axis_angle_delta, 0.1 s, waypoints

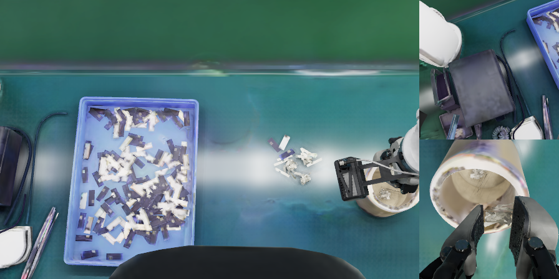R 349 -326 129, 1 -1 -100, 99 16 1, 23. L 354 449 293, 76 -31 -57, -37 -93 2, 120. Camera 181 0 984, 26 0 -97, 0 -100 0

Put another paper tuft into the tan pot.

right position: -2.0 -3.0 -2.0; rotation: 0.27 0.10 -0.96 2.4; gripper: 0.0
